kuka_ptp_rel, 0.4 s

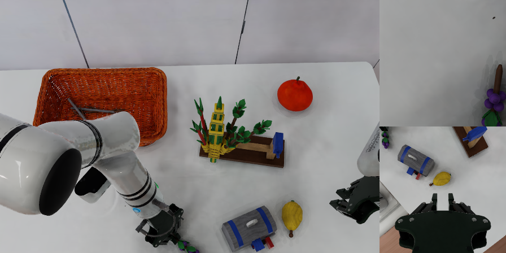R joints 106 50 -65 113 68 27 36, 294 -262 193, 21 27 -94, 78 -63 -1, 17. L joints -95 -113 50 -45 144 45 -227, 278 24 17, -21 -28 -94, 79 -61 0, 6. Camera 110 -6 764, 50 -1 -87, -2 -100 0

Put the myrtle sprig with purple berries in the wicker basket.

R: GRIP(16.9)
L: PTP_REL {A1 -7.60, A2 9.32, A3 -2.36, A4 -12.70, A5 -1.49, A6 -1.61, A7 1.50}
L: GRIP(0.0)
